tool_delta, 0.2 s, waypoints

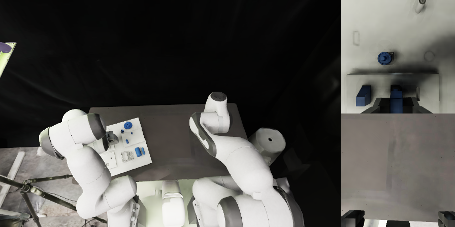R 213 897 522, 1 100 1, 100 -1 8, 78. L -437 1169 526, 0 100 0, 94 0 33, 12. Camera 1208, 1 82 57, 100 -1 0

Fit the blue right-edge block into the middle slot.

L502500504500500500495
